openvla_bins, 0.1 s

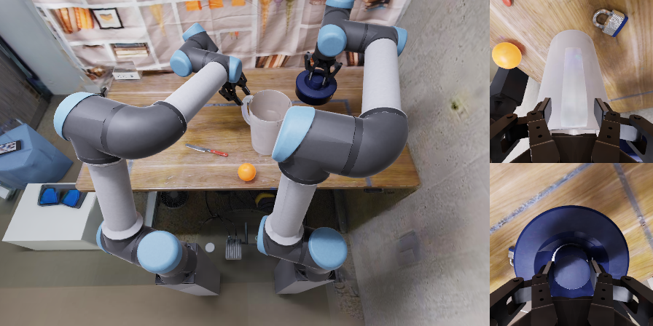R 278 -324 985, 2 49 87, 87 42 -25, 43. L -7 -260 1021, 59 63 50, 47 -77 42, 52. Camera 1011, -2 -49 -87

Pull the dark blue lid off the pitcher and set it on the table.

130 139 149 128 128 128 7 125 130 134 117 145 119 156
